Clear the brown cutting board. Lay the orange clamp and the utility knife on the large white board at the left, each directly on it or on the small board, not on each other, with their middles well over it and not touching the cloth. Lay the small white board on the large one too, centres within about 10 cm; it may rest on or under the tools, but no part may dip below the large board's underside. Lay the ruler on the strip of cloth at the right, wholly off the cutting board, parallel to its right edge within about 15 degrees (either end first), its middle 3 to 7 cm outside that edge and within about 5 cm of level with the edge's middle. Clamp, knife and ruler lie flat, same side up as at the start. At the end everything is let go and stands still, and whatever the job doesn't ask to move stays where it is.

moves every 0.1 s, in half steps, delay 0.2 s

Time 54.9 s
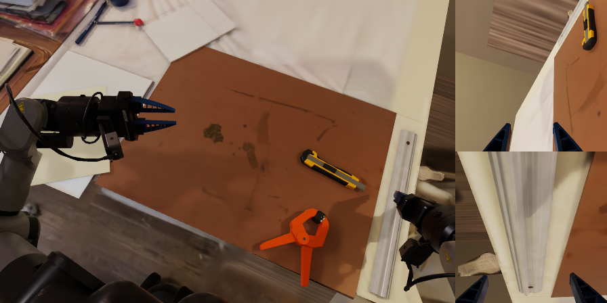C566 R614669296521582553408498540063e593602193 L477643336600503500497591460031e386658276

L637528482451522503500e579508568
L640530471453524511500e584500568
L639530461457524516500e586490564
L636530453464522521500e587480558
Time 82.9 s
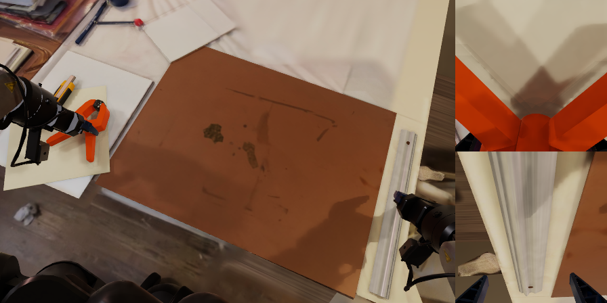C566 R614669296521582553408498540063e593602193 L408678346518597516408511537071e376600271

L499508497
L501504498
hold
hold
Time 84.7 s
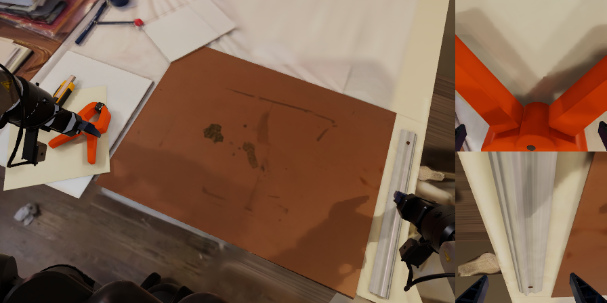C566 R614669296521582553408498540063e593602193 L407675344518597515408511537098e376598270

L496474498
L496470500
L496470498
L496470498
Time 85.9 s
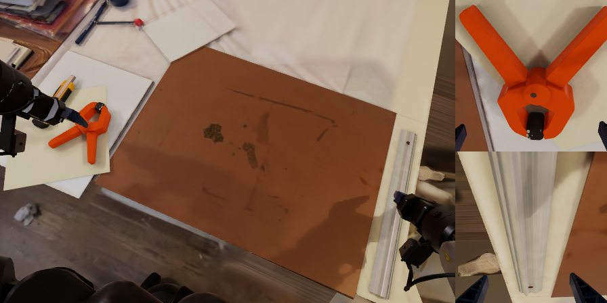C566 R614669296521582553408498540063e593602193 L406660343518597516408511537098e376596267

hold
hold
hold
hold
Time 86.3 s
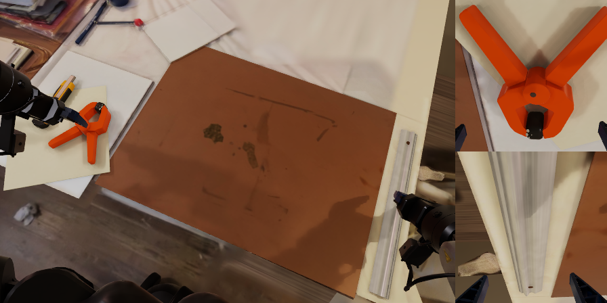C566 R614669296521582553408498540063e593602193 L406660343518597516408511537098e376596267

hold
hold
hold
hold
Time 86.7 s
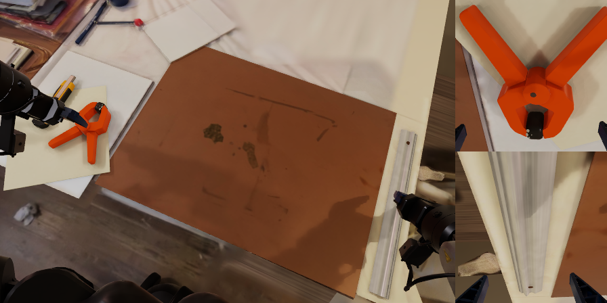C566 R614669296521582553408498540063e593602193 L406660343518597516408511537098e376595267

hold
hold
hold
hold
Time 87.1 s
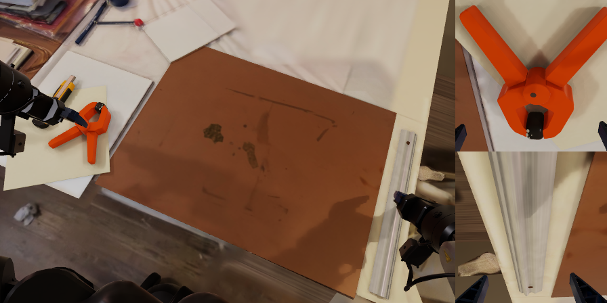C566 R614669296521582553408498540063e593602193 L406660343518597516408511537098e376595267

done
